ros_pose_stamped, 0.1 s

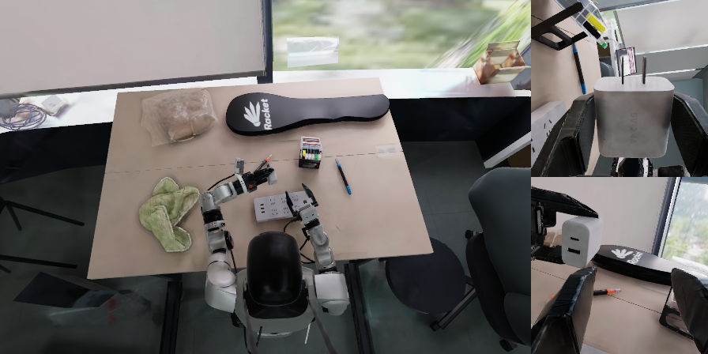R 309 -83 147, 91 38 16, 36 -92 16, 56. L 374 -1 153, 40 -92 -5, -11 -10 99, 48. Camera -29 13 1066, 39 0 -92, -4 -100 -2
right_pose: {position: {x: 0.3086, y: -0.0832, z: 0.1473}, orientation: {x: -0.622, y: -0.181, z: -0.756, w: 0.089}}
right_gripper: {position: 0.0560}
left_pose: {position: {x: 0.3736, y: -0.0010, z: 0.1526}, orientation: {x: 0.717, y: 0.098, z: 0.185, w: 0.665}}
left_gripper: {position: 0.0483}

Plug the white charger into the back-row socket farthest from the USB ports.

right_pose: {position: {x: 0.3139, y: -0.0703, z: 0.1546}, orientation: {x: -0.601, y: -0.180, z: -0.773, w: 0.093}}
right_gripper: {position: 0.0561}
left_pose: {position: {x: 0.3758, y: -0.0143, z: 0.1684}, orientation: {x: 0.678, y: 0.121, z: 0.196, w: 0.698}}
left_gripper: {position: 0.0044}
